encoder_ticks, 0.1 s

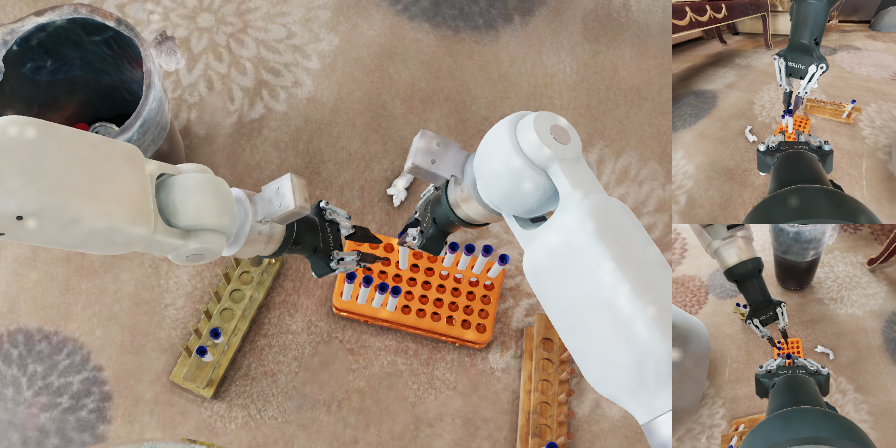R joints -19 72 -25 77 -21 -40 -70, 478 22 235, 1 34 -94, 100 -2 0, 14. L joints -12 -48 95 -89 -68 -2 0, 464 51 203, 33 -62 -71, -89 -46 -1, 24. Camera 87 -15 1212, 36 12 -92, 31 -95 0
1831,2866,1763,2923,1808,1589,1246,14,1912,1505,3133,1040,1276,2021,2052,24

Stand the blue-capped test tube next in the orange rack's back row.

1832,2866,1763,2924,1808,1589,1247,0,1919,1500,3128,1050,1274,2011,2058,25
